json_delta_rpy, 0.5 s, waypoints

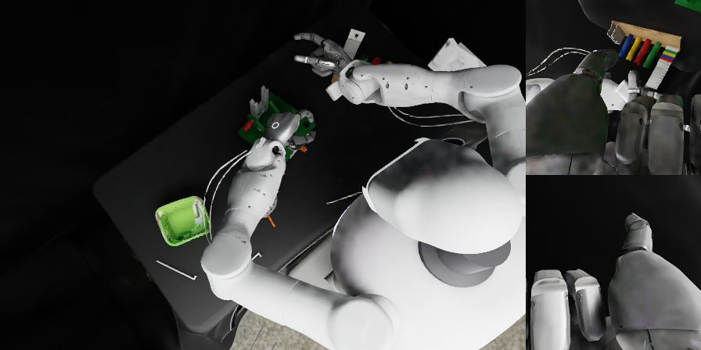R 623 -150 236, 60 80 -2, -69 53 48, 94, tips -58 -45 197, -57 -157 196, -22 -78 94, -2 -80 88, 17 -86 79. L 427 -63 175, -21 -67 -72, 89 -44 15, 25, tips -50 80 190, -51 115 191, -27 82 91, -7 83 86, 12 89 76. Camera 222 258 1208, 16 -11 -98, -59 -81 -1

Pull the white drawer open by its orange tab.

{"left": {"position": {"x": -37.5, "y": -0.5, "z": -56.3}, "rotation": {"roll": 23.5, "pitch": -12.3, "yaw": -23.6}, "grip": 0.26}}
